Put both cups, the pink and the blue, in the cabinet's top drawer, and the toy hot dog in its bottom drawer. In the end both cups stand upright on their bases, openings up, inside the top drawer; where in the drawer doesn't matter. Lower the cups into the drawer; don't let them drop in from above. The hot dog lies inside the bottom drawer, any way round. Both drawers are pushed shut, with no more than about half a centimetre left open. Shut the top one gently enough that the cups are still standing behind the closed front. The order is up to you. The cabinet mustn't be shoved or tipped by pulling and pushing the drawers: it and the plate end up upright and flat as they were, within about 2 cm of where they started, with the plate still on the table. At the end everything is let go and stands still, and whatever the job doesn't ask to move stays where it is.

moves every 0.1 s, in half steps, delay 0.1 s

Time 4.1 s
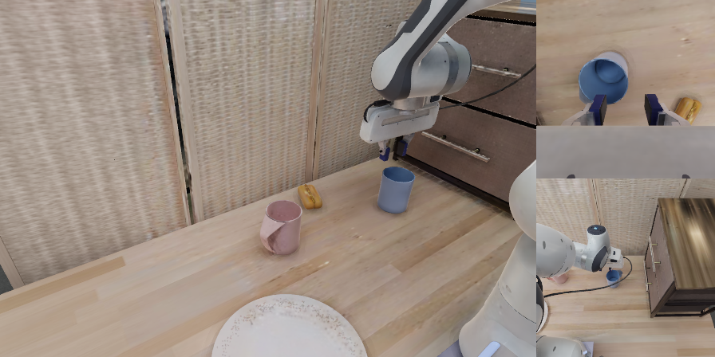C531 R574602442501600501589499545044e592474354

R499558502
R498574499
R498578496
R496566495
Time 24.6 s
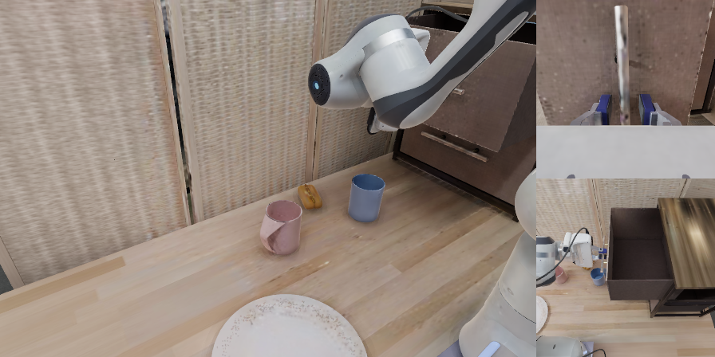C531 R583555440583514554512401507031e592472335

R506498506496500495500
R494498499496500495500
R480498490
R456502476494500499512
R436504463492500502512
R438500467495500501507
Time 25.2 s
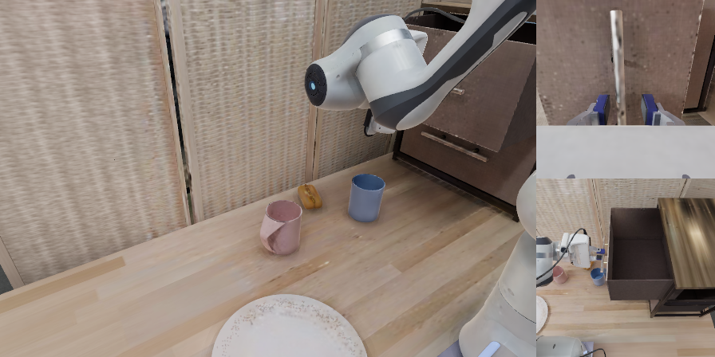C531 R580556437583516554514401508039e592472335

R438510472488502512500
R440522475481504524500
R438534479475504534500
R434542481472502539500
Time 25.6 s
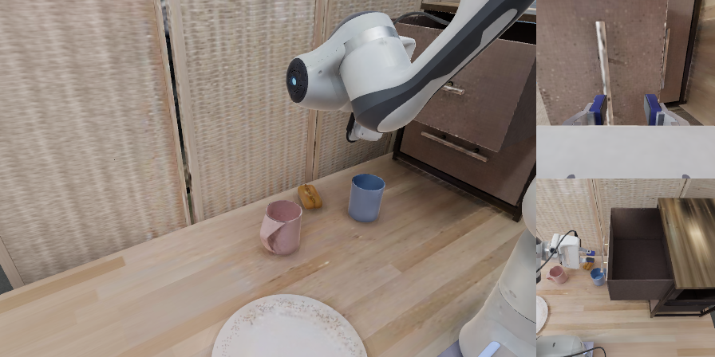C531 R571560430581526552523404512043e592472334

R439550489471500541500
R443556494470500542500
R452566502468500541500
R458572507468500541500
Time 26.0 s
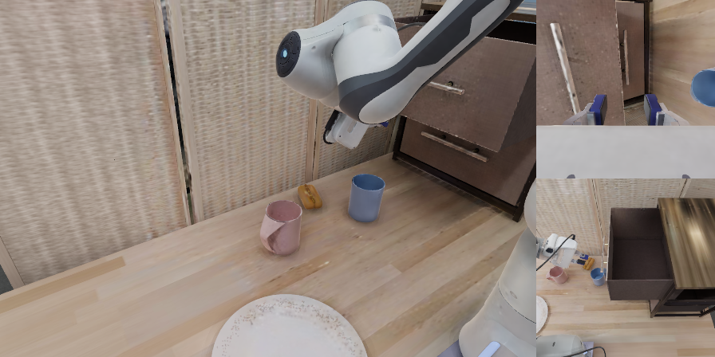C531 R561568426573551546545414523043e592472333

R461576511468500541500
R462582512468498541500
R464590513468498541500
R467594513468498541500
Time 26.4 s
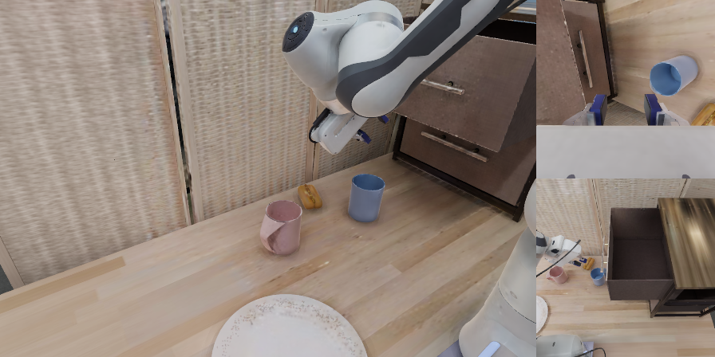C531 R554579425558573537565431532043e593472335

R475590515469498540500
R480584518469498540500
R493574524469496540500
R501566529469496540500
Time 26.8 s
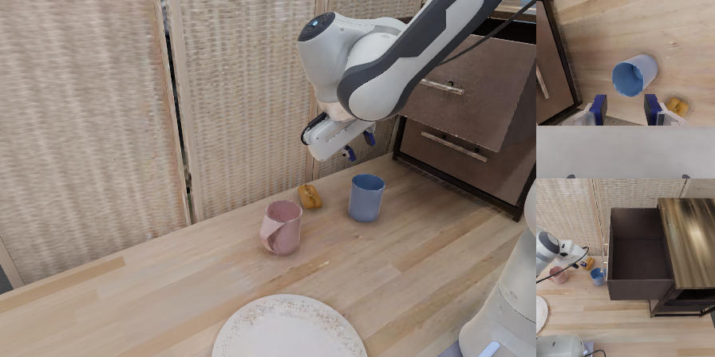C531 R549591425540589525580454539043e592472340

R508546528478496529500
R516538531480496525500
R519532530482494526500
R520530529482494526500
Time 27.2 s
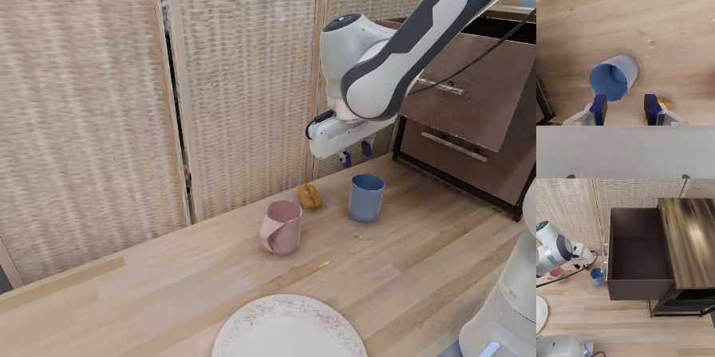C531 R548596427523596514587474541043e591472344

R524528531484494523500
R525526529487492518500
R523526528488492516500
R522524525489492514500
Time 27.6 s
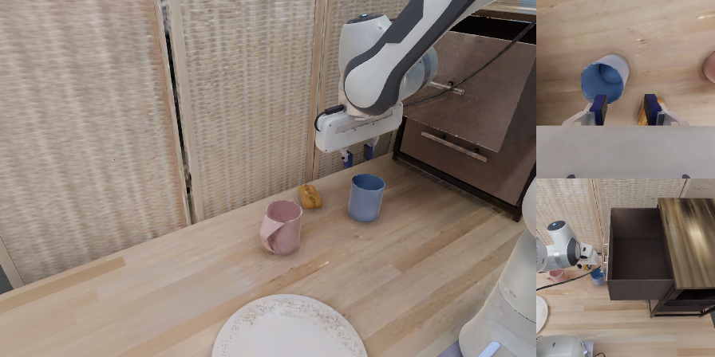C531 R549599429510599506590489542043e592472346

R520524524490492513500
R520522524493492512500
R519518523495492509500
R517516522498492503500
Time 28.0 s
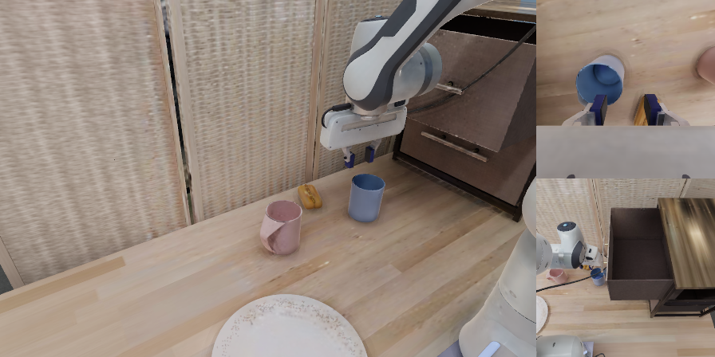C531 R550600430501600501591498542043e591473348

R515514518498492499500
R513512517499492497500
R513512517499492497500
R513512517499492497500
R513512517499492497500
R513512517499492497500
R513512517499492497500
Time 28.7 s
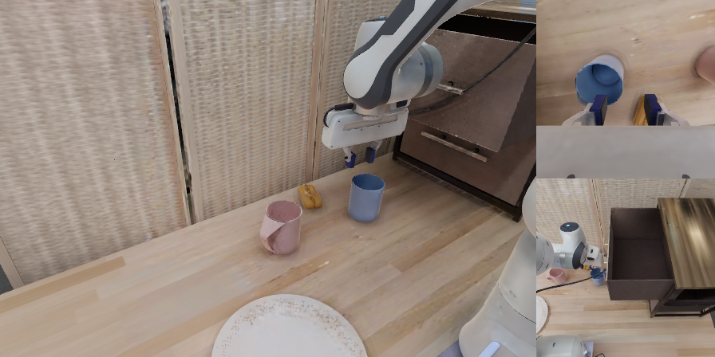C531 R551601430500600501591500542043e591473348

R511510516499494497500
R507508516
R503504511
R500500507
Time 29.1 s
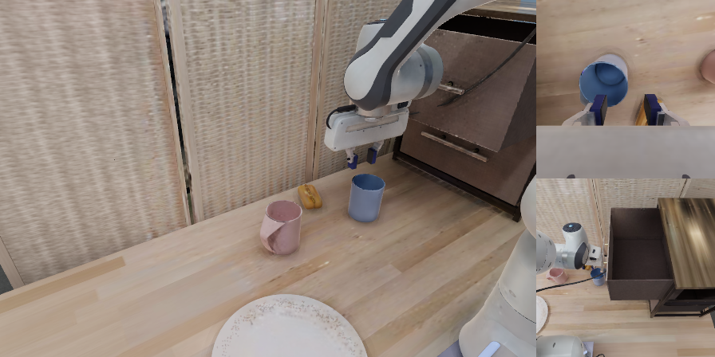C531 R552602432501600500590499544043e590473350

R500500504
hold
hold
hold
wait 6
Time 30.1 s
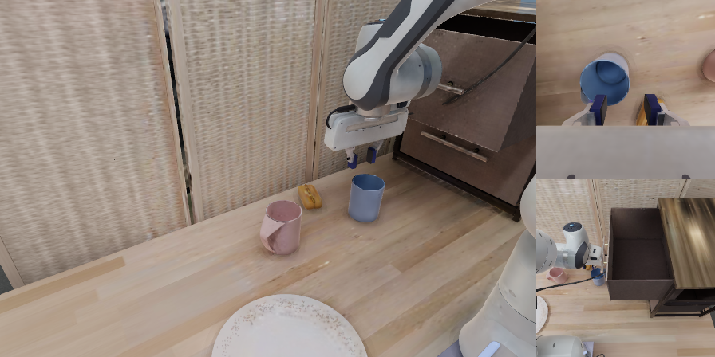C531 R552602433501600500589499545043e590473350

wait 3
R500514500
R500530500
R500556500
R499574497
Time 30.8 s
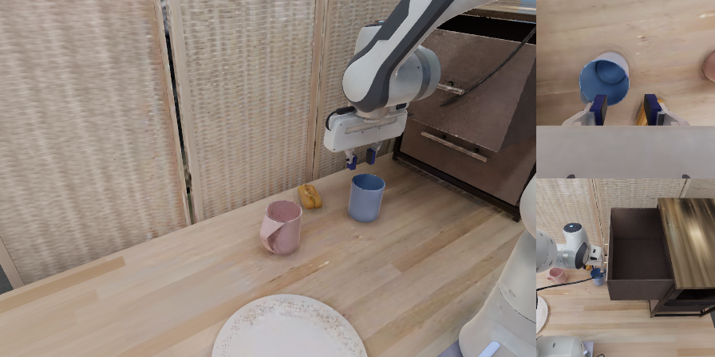C531 R552604433501600501589499545043e589474352

R499578497
R499568495
R499556495
R498544496
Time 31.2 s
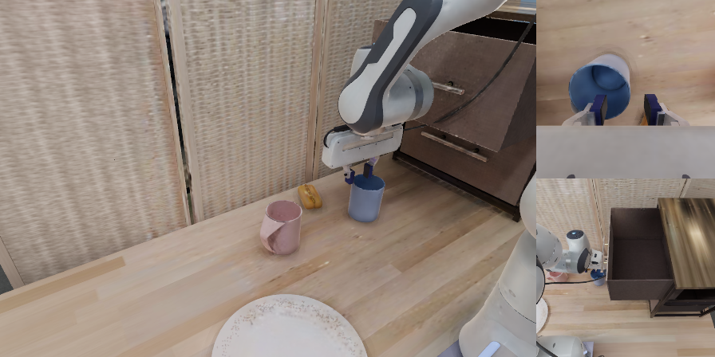C531 R552614433502600501589498545043e584476359

R498534496
R498528499
R498522499
R498518499
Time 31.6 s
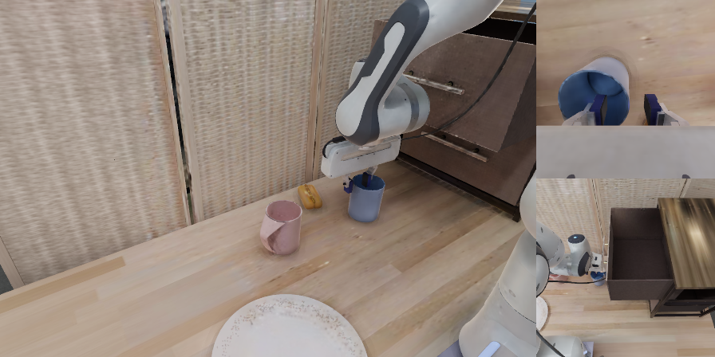C531 R552619433502600500589498545043e581478363

R497518501
R497518501
R499516502
R499512502
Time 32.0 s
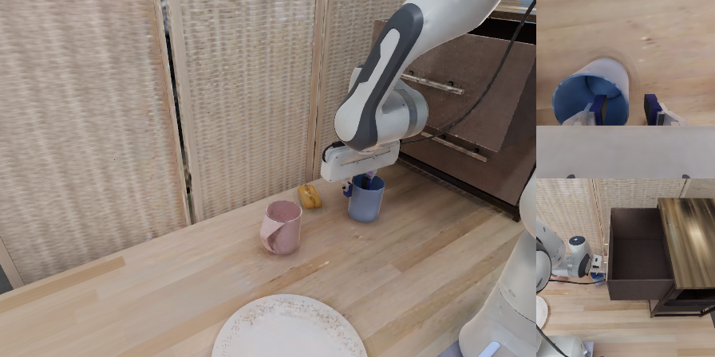C531 R552622433502600500589498545043e579479365

R499506502
hold
hold
hold
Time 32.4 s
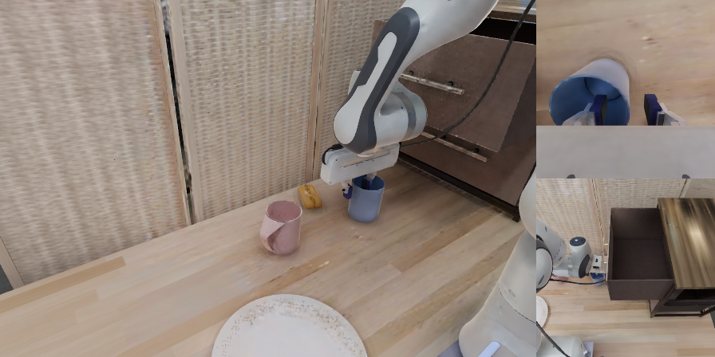C531 R552623433502600500589498545043e578480367

hold
hold
hold
hold
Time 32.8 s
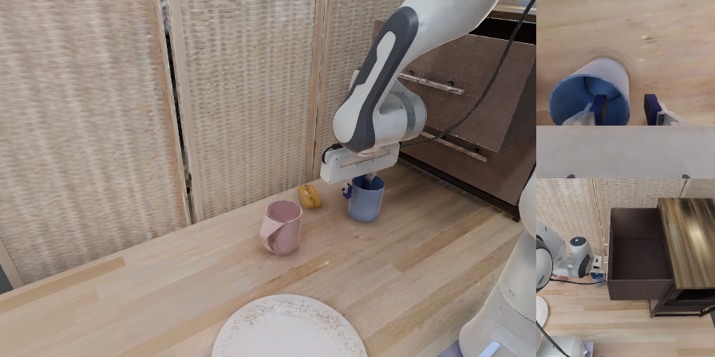C531 R552623433501600500589499545043e578480367

R499500497500500500495
R499500497500500500495
R501500498500500500490
R501500498500500500490
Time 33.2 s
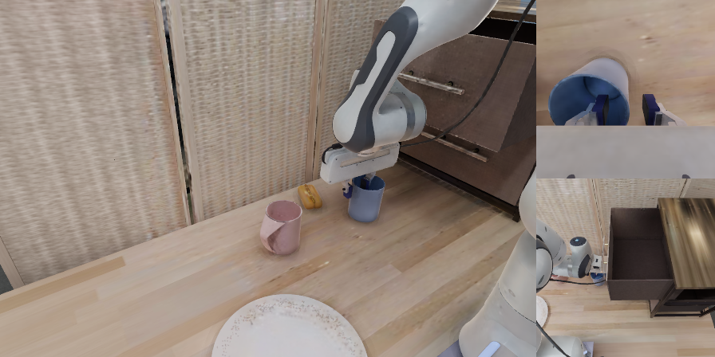C531 R552623433501600500589499545037e578480367

R501500498500500500490
R501500498500500500490
R501500498500500500490
R501500498500500500490
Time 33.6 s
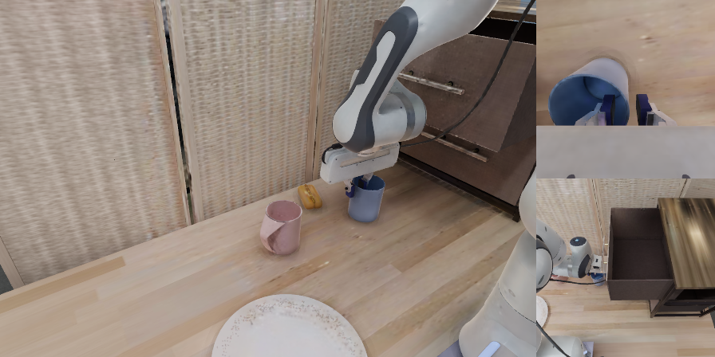C531 R552623433501600500589499545022e578480367

R501500498500500500490
R501500498500500500491
R501500498500500500493
R501500498500500500495
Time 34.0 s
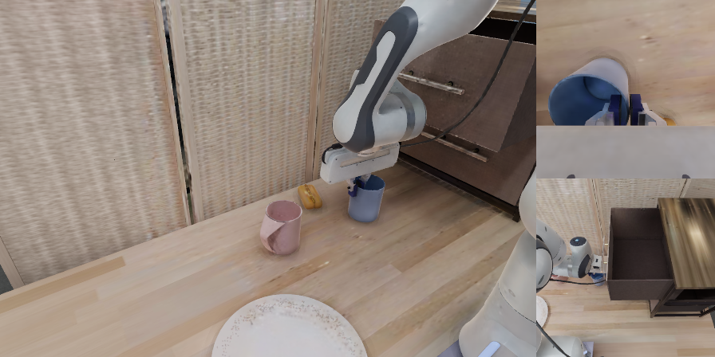C531 R552623433501600500589499545007e578480367

R501500498500500500495
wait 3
R501484498500500500505
R501470498
R497428493
R493388489
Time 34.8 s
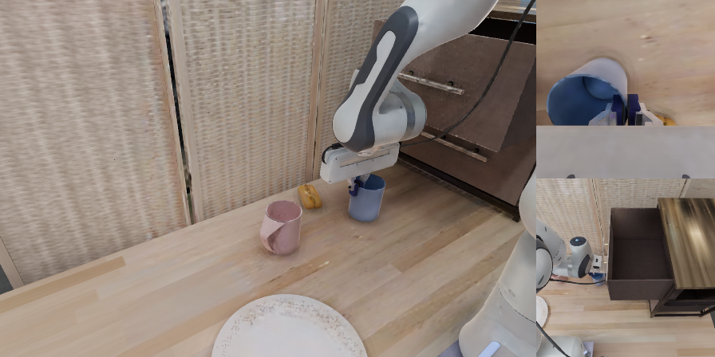C531 R552622433501600500589499545004e579479365

R487352478
R484330469
R482320461
R479322454
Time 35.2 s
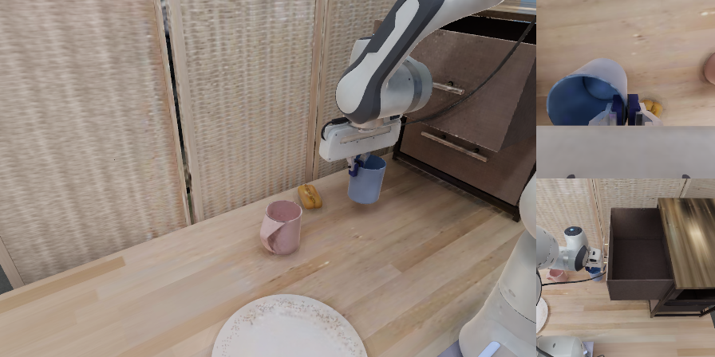C531 R549606432500600500589500546004e587474353

R481326454501506498500
R485328458502510497500
R493330465502516497500
R500332472501520494500
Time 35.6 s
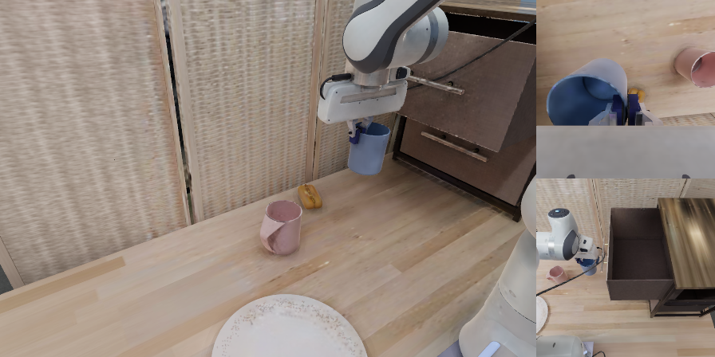C531 R546582427498600500589502545004e599472336

R508332479501526494500
R515334486501532494500
R526334492501540494500
R534336497500546493500
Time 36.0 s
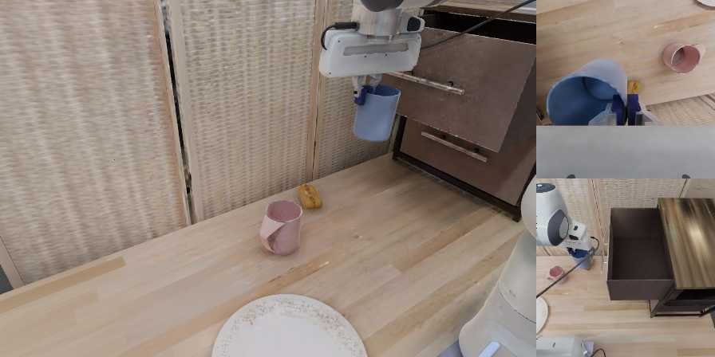C531 R545559424498600500594502535004e606473324

R545336504500552493500
R549336508500556493500
R552340510500558493500
R553342513499560495500
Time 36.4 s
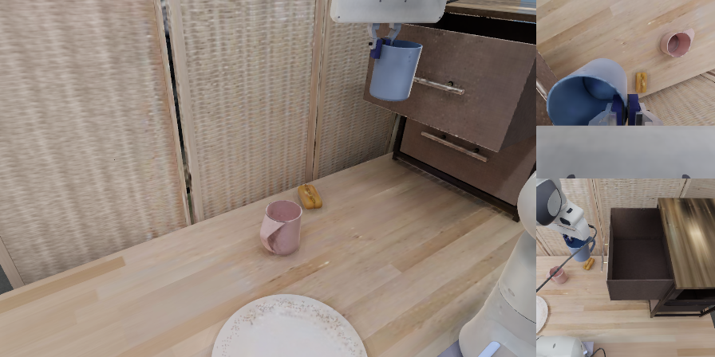C531 R550536424498600501599502514004e609475319

R560356517497558493500
R566368521497558493500
R578388529497556493500
R588402537495554492500
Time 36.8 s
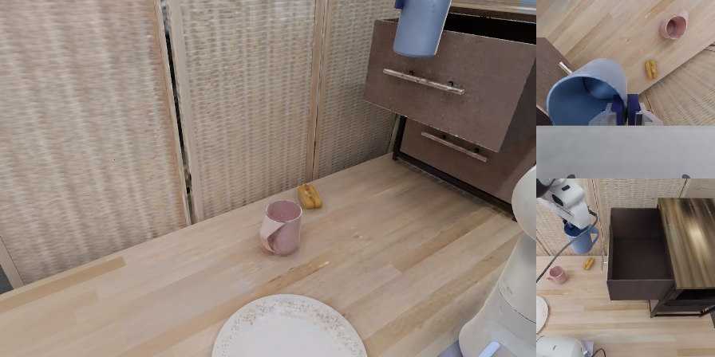C531 R559516426498600502599502488004e608475317

R594426545494548494500
R598444550494544494500
R589460547495538492500
R590474545494534491500
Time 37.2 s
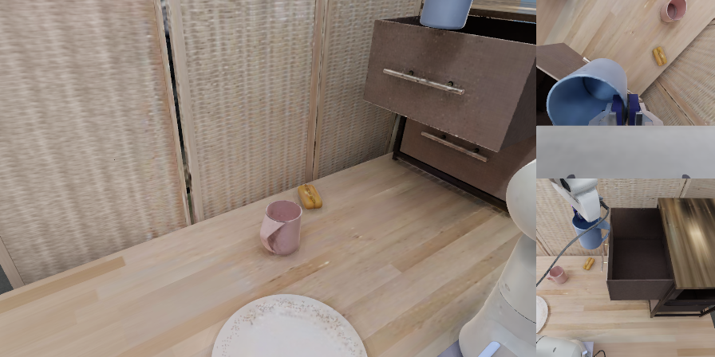C531 R571505431497600502595503469004e606474319

R592480544494532491500
R597484545495532492500
R601488545495532492500
R603490546495530492500
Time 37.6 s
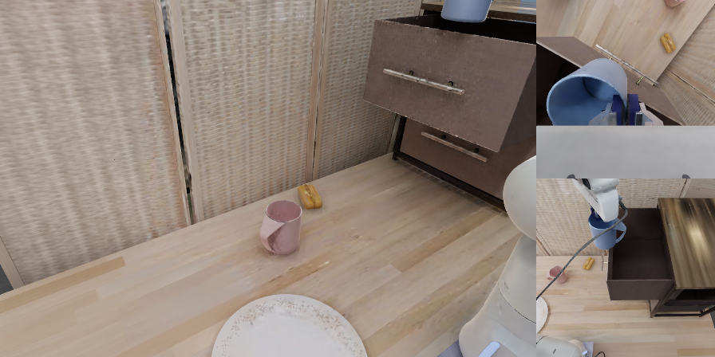C531 R583504437497600502591503458004e605473322

R601492545495528492500
R579492536495524492500
R571494534495520492500
R564492529495518492500
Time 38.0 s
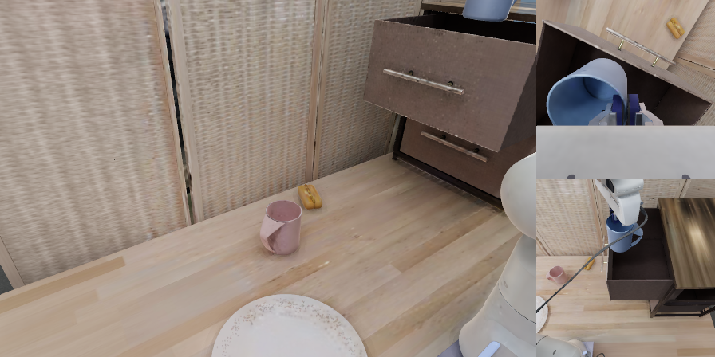C531 R595504443497600501585503448004e604473326

R562492528495516492500
R559492526495516492500
R552492522495514492500
R545492518497512493500
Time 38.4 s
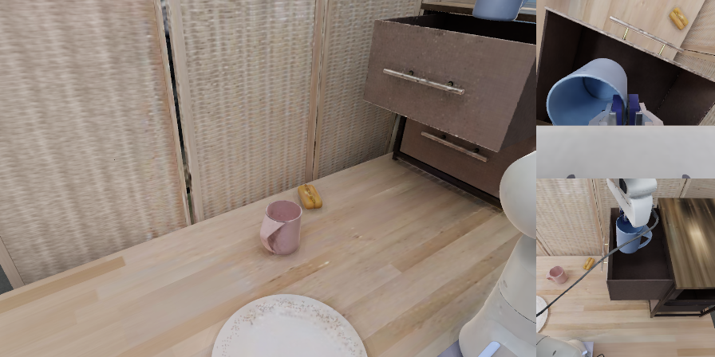C531 R601504446497600501582503443004e603472329

R536492515497508493500
R533492511497508493500
R532492512497508493500
R535492512497508493500
